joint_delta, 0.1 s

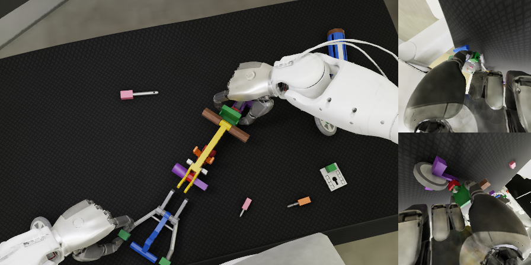R joints 86 -34 -24 68 -97 -2 25, 494 -88 58, -16 21 -96, -77 -64 -1, 45, tips -47 -71 198, -46 -128 200, -20 -77 100, 0 -78 94, 18 -84 82. L joints 107 -71 -63 103 -101 -30 30, 278 226 54, -18 -39 -90, 77 -63 12, 13, tips -40 85 191, -40 108 191, -22 77 101, -3 78 96, 16 84 85. Camera 239 62 940, 25 -6 -97, -24 -97 0

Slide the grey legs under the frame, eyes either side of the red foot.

R499501498500499502499455i500500500r500500500l500500500 L485524506492509499485487t500500500i500500500r500500500
